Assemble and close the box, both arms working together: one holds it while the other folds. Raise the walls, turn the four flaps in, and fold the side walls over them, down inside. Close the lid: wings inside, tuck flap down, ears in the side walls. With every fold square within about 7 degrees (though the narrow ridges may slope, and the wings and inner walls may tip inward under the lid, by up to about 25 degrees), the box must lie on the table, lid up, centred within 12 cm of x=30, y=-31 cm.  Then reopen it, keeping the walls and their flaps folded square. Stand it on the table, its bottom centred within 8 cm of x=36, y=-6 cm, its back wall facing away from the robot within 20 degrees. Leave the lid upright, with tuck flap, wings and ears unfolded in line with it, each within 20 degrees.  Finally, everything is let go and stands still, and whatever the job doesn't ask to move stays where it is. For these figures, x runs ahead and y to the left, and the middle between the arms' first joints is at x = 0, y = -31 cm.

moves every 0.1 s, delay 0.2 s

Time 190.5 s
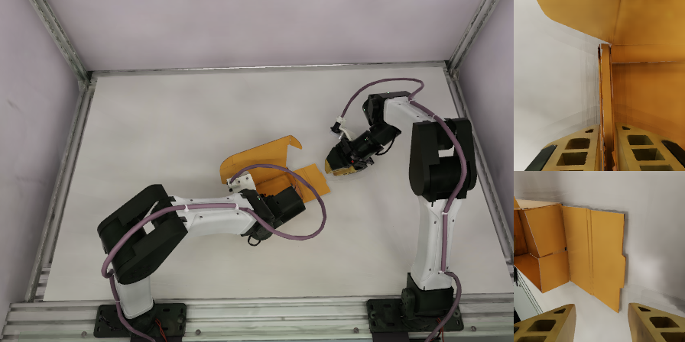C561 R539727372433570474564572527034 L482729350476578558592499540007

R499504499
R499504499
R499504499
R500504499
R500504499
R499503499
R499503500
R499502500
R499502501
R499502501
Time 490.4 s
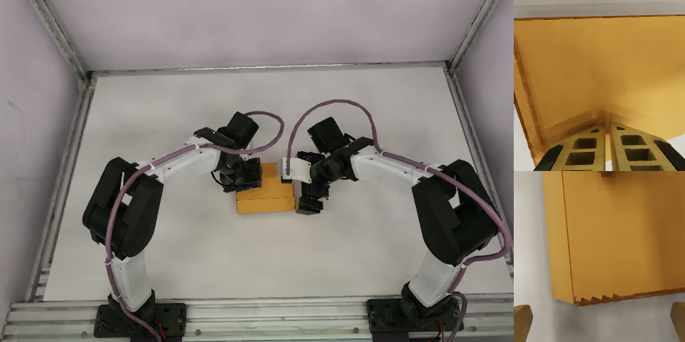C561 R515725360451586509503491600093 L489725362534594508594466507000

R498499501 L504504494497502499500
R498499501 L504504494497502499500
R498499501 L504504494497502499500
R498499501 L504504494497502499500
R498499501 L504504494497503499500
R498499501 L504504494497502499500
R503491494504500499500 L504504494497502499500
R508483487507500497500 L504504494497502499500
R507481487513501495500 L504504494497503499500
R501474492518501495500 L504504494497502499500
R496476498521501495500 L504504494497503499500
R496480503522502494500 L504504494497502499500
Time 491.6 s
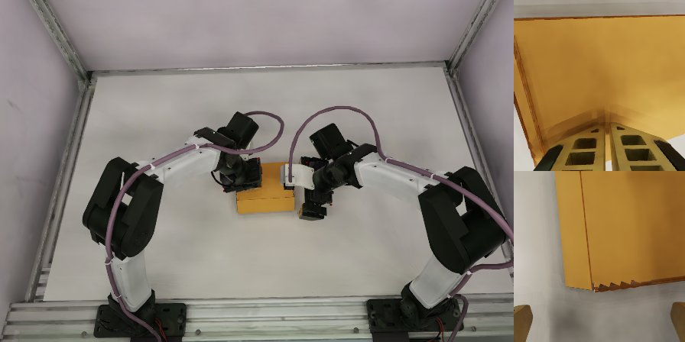C561 R517724355454588513502487599093 L489725362534594508594466507000

R498482505523503494500 L504504494497502499500
R498480506524503494500 L504504494497503499500
R497477508525504495500 L504504494497502499500
R497475509525504495500 L504504494497503499500
R497475509525504495500 L504504494497502499500
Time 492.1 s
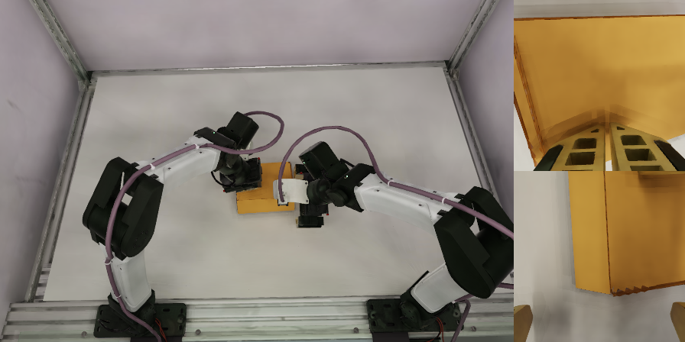C561 R516722352461587529498467595093 L489725362534594508594466507000

R497474509525504495500 L504504494497502499500
R497474508526505496500 L504504494497502499500
R497473508526505496500 L504504494497502499500
R495480510521505499500 L504504494497503499500
R493486513516505501500 L504504494497502499500
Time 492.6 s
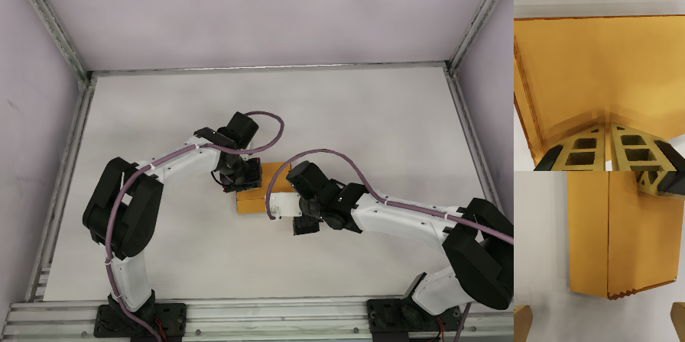C561 R513721350469582548492448585093 L489725362534594508594466507000

R491493515511505503495 L504504494497502499500
R490501514508504502495 L504504494497503499500
R492503510506503502500 L504504494497502499500
R493502509506503502500 L504504494497502499500
R493499508506503503500 L504504494497503499500
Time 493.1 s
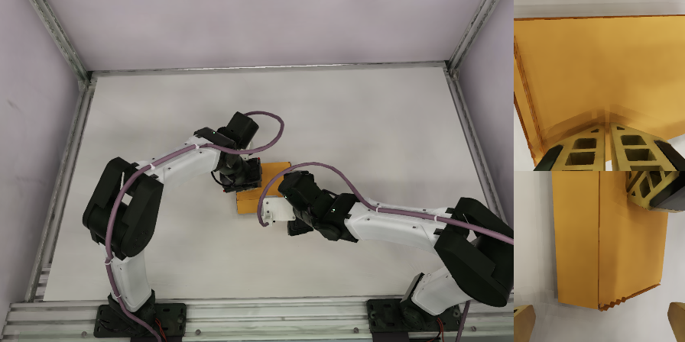C561 R511721352471577557493439579089 L489725362534594508594466507000

R493500508506502502500 L504504494497502499500
R496498506505502502500 L504504494497502499500
R496498507505502502500 L504504494497502499500
R496498508505502502500 L504504494497502499500
R496499508505502501500 L504504494497503499500
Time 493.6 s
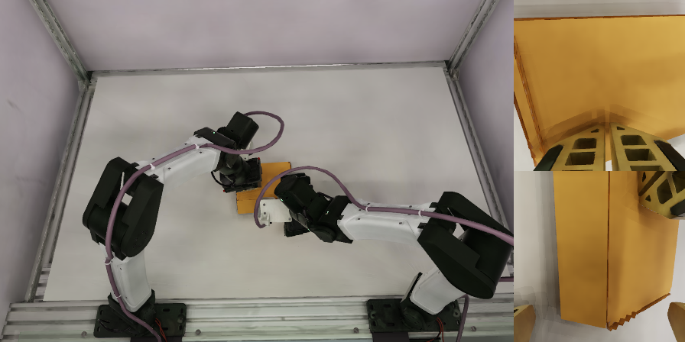C561 R509725353471576558494438578089 L489725362534594508594466507000

R498499507504502501500 L504504494497502499500
R499499507504502501500 L504504494497502499500
R499497507505502501500 L504504494497502499500
R499496507504502501500 L504504494497502499500
R500494506504502501500 L504504494497502499500
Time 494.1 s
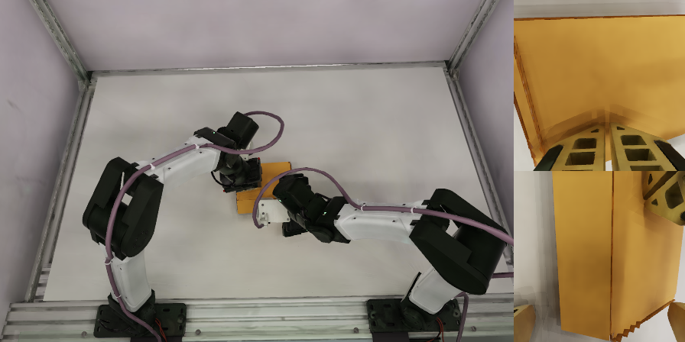C561 R508727353471576558494438578089 L489725362534594508594466507000

R500493506504502501500 L504504494497502499500
R500493506505502501500 L504504494497502499500
R500493506505502501500 L504504494497503499500
R500494505504502501500 L504504494497503499500
R500495504 L504504494497502499500
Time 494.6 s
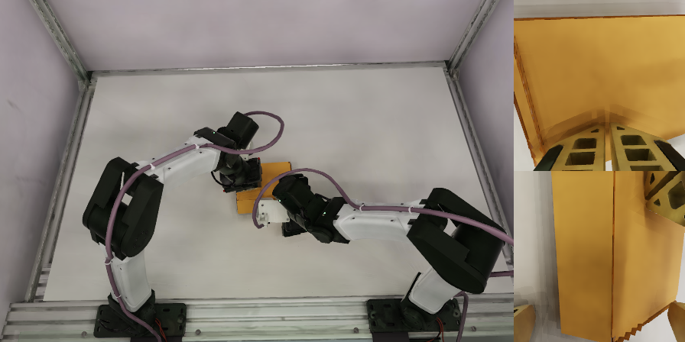C561 R508727354471575559494437578089 L489725362534594508594466507000

R500496502 L504504494497502499500
R500497501 L504504494497502499500
R499498500 L504504494497503499500
L504504494497503499500
R499498499 L504504494497502499500
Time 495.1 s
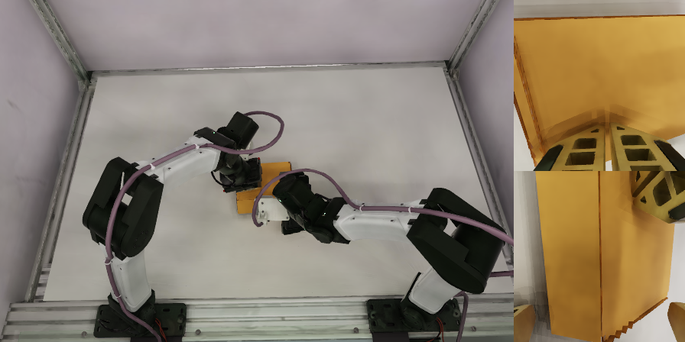C561 R508726355472573562496435576089 L489725362534594508594466507000

L504504494497502499500
L504504494497502499500
L504504494497503499500
L504504494497502499500
L504504494497502499500
R499500501 L504504494497503499500
R498501502 L504504494497502499500
R498502504 L504504494497502499500
R498502506 L504504494497502499500
R498502508 L504504494497502499500
R498503508 L504504494497503499500
R497503508 L504504494497503499500
R498503509 L504504494497502499500
R498504508 L504504494497502499500
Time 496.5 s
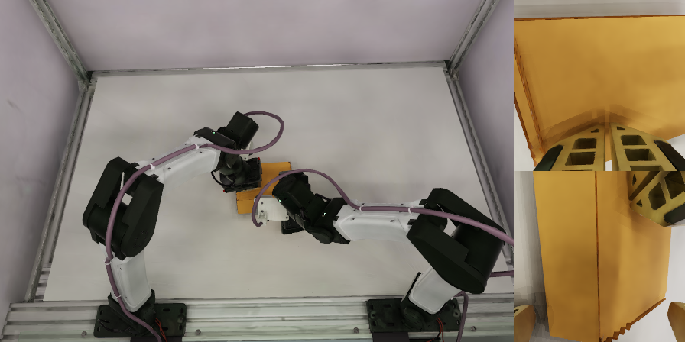C561 R508726355471573562496434575089 L489725362534594508594466507000

R497503508 L504504494497502499500
R497503507 L504504494497502499500
R496503507 L504504494497503499500
R496503507 L504504494497502499500
R496502506 L504504494497503499500
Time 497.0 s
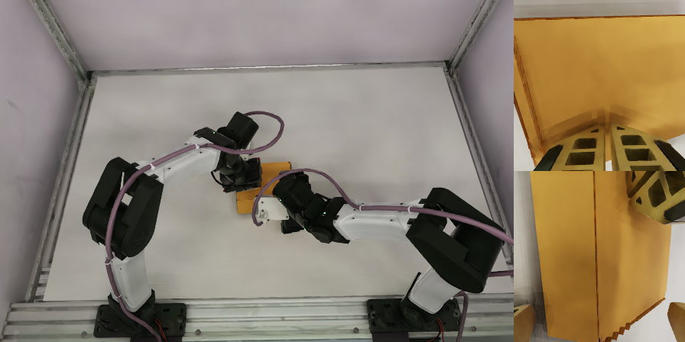C561 R508726356471573562496434575089 L489725362534594508594466507000

R496499503 L504504494497503499500
R497498501 L504504494497502499500
R498499501 L504504494497502499500
R498499501 L504504494497502499500
L504504494497502499500
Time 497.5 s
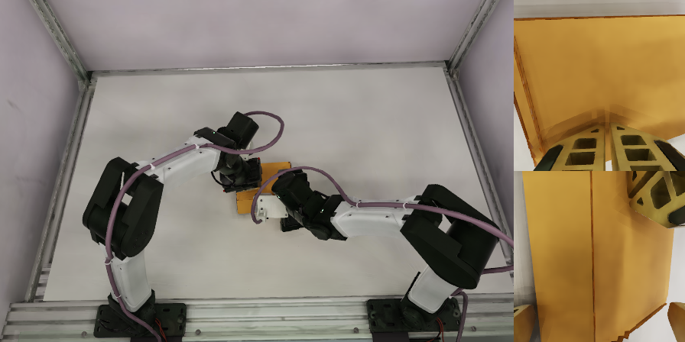C561 R508727357471573562495435576089 L489725362534594508594466507000

L504504494497503499500
L504504494497502499500
L504504494497502499500
L504504494497502499500
R499499501 L504504494497502499500
R499500502 L504504494497502499500
R500500503 L504504494497502499500
R500500503 L504504494497503499500
R500500504 L504504494497503499500
R500499504 L504504494497502499500
R500499503 L504504494497502499500
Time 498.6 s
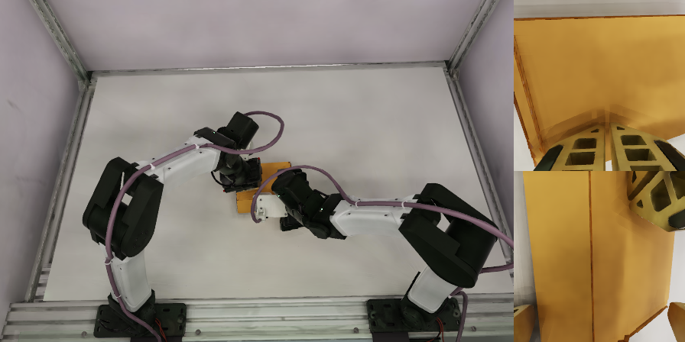C561 R507727358471574561495435576089 L489725362534594508594466507000

R500498503 L504504494497502499500
R500498502 L504504494497502499500
R500498502 L504504494497502499500
R500498502 L504504494497502499500
R500498502 L504504494497502499500
R500498502 L504504494497503499500
R500498502 L504504494497503499500
R500498502 L504504494497502499500
R500498502 L504504494497502499500
R500498502 L504504494497502499500
R500498502 L504504494497502499500
R500498502 L504504494497503499500
R500497503 L504504494497503499500
R500496505 L504504494497502499500
R500495506 L504504494497502499500
R499493506 L503504494496503499500
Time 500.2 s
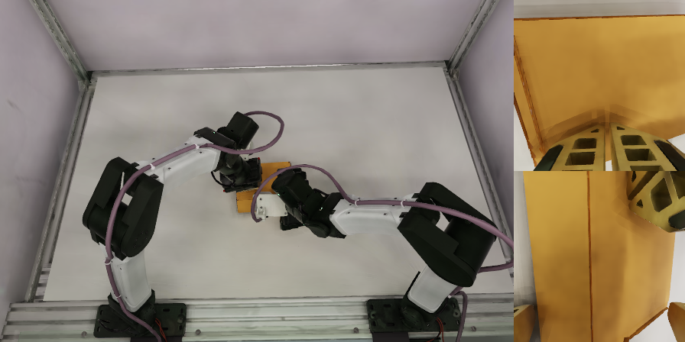C561 R507727358471574561495435576089 L489725362534594508594465507000

R498492503 L503505493496503500500
R497492501 L502505492496503500500
R497491499 L502505492496502500500
R497490498 L502504492496502500500
R497489496 L502505492495502500500
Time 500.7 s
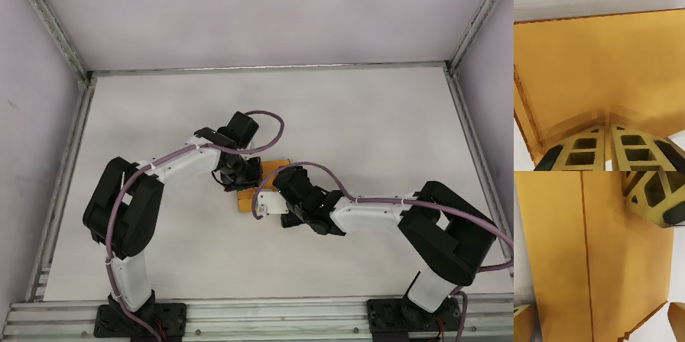C561 R508727360472574561495435576089 L490725362535593509593465507000

R497487494 L502504492496503500500
R497486492 L502504492496503500500
R497484490 L502505491495503500500
R499482489 L502504491495502500500
R499480488 L502504491495502500500
R499480488 L502505491495502500500
R502487484 L502505491495503500500
R506498482497501497500 L502504492496503500500
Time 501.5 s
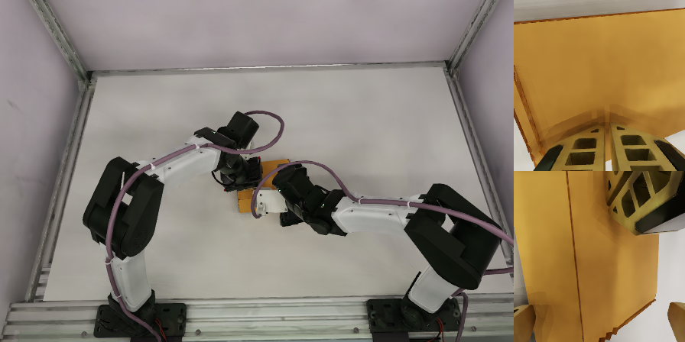C561 R507723360470572563497433574089 L490725362535593509593465506000

R508503483496501496500 L502504492496502500500
R509505484496501495500 L502505491495502500500
R509505484495500495500 L502504491495502500500
R509505484495500495500 L502505491495503500500
R509505484495500496500 L502504491496502500500
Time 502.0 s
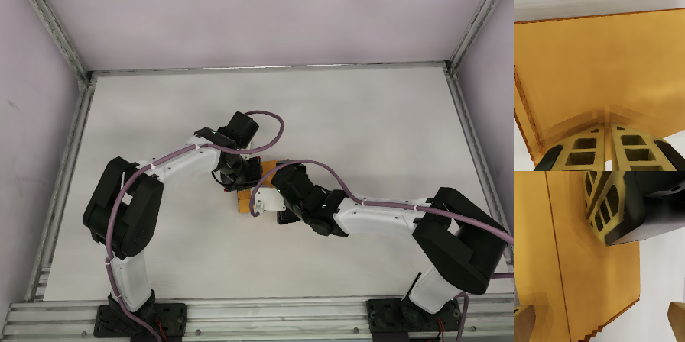C561 R506720359469569565499431573089 L490725362535593509593465506000

R508505486496500496500 L502504491495502500500
R508507489496500496500 L502504492495502500500
R508510492497500496500 L502504492496502500500
R507510495497500496500 L502505491496503500500
R505507496 L502504491495502500500
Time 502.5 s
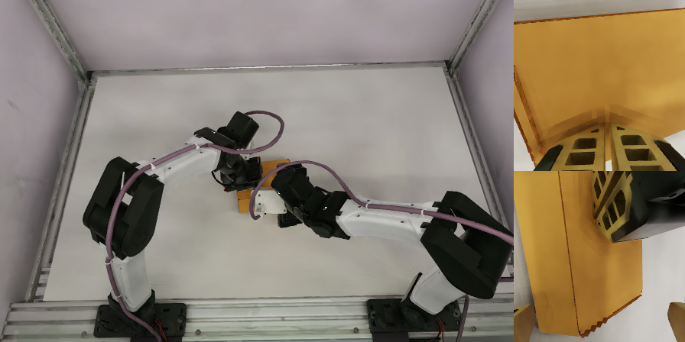C561 R506719357469571563498433574089 L490725362535593509593465506000

R504506497 L502504491495503500500
R503505498 L502504492496503500500
R501503499 L502504491496502500500
L502504491495502500500
L502505492495502500500
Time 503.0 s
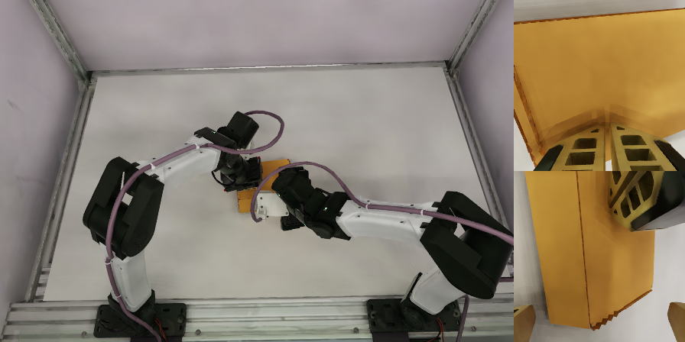C561 R508720355471573562496435576089 L490725362535593509593465506000

L502504491496503500500
R501505501500497501500 L502506492496502500500
R502510500500494501500 L502507492495502500500
R501509501501494501500 L502507493495503500500
R495506504501495503500 L502508493496503500500
R491502509502496504500 L502509493496502500500
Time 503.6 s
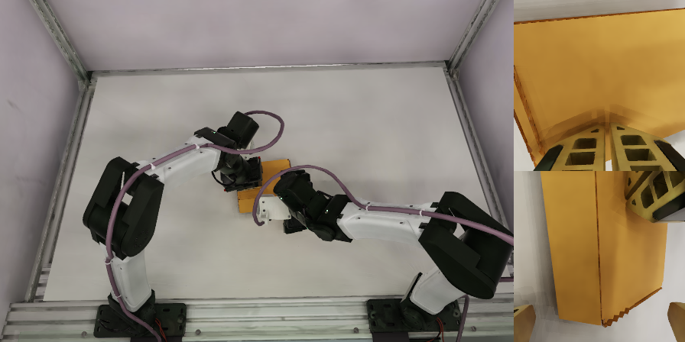C561 R510724354472575560493436576089 L490725362535593509593465506000

R490504510502497504500 L502510494496502500500
R492508510501497503500 L502512494496502500500
R493512510500498502500 L502513495496503500500
R495511508499498502500 L502513495496502500500
R495509508499498502500 L501513494495503500500
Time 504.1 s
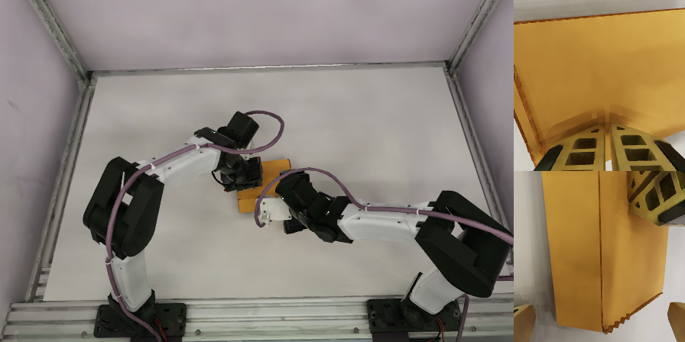C561 R509724355470573561492434575089 L490725362535593509593465507000

R494506508500497502500 L501513494495503500500
R494506507500497502500 L501513494495502500500
R494506507500497502500 L502513494496503500500
R494505506499498502500 L502513495496503500500
R495506505 L502513494496502500500
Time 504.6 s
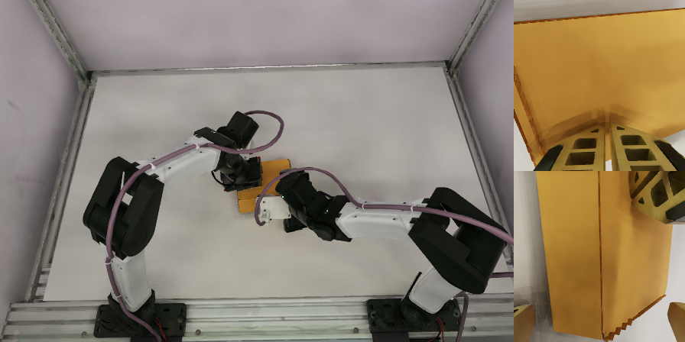C561 R509726356470573562492434575089 L490725362535593509593465507000

R495506505 L501513494496502500500
R495506505 L501513494495502500500
R495504504 L501513493495503501500
R495499504 L501513493495503501500
R495496503 L501513494496502500500
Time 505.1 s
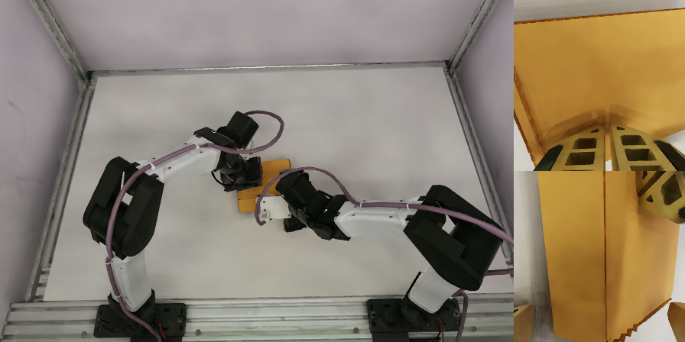C561 R509728357470574560492435576089 L490725362535593509593465507000

R496496503 L502513495496502500500
R498497502 L502513494496503500500
R498498502 L501513494495503501500
R499498502 L501513494495502501500
L501513494496502500500
